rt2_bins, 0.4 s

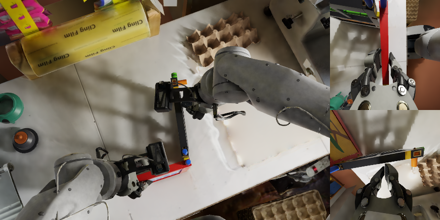R 445 -172 156, 13 27 -95, 90 -43 0, 0. L 324 2 154, -4 -52 -86, -99 11 -1, 19. Camera 200 2 1063, 28 -12 -95, -39 -92 0

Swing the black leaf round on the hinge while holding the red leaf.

0 126 135 128 128 128 128 255 125 128 128 128 127 124 245
